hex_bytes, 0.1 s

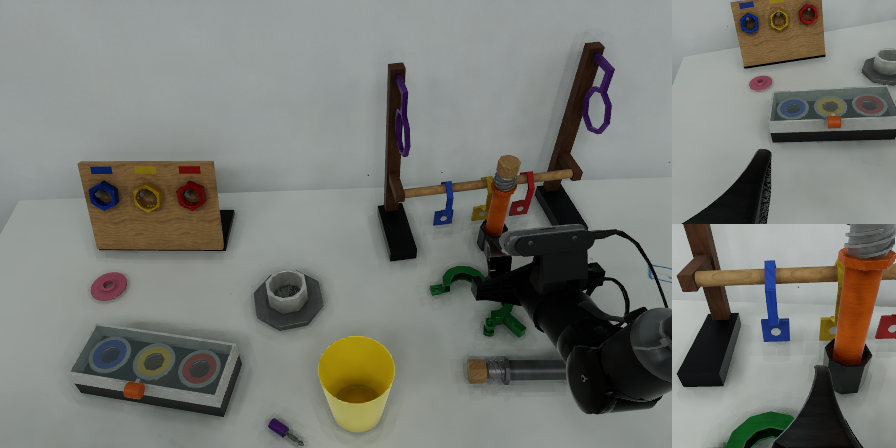R 197 520 464, -12 27 96, 99 1 12, 50. L -252 432 161, 6 37 93, 98 13 -12, 100. Camera 579, -3 71 70, 100 4 0

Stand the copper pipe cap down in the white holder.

8067FF8038008008007F0800800800800800800000
